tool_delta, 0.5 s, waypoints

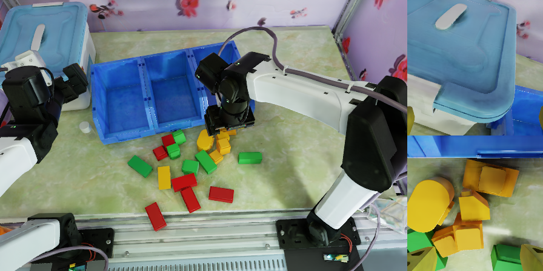R 62 613 373, -4 99 14, 96 0 26, 59. L -371 509 457, -26 33 91, 91 -23 35, 93. Camera 707, 0 87 50, 100 0 0

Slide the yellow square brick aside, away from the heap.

R489498514499495500499
